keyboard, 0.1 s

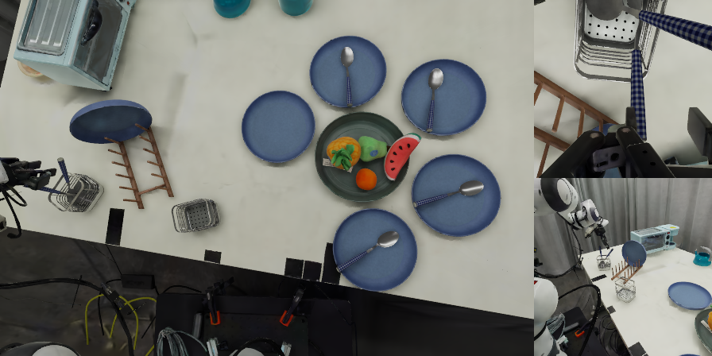R -719 754 132, 5 95 30, -90 -8 42, 46. Camera 926, -15 98 12, 99 15 0

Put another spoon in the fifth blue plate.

> d1 f6 w2
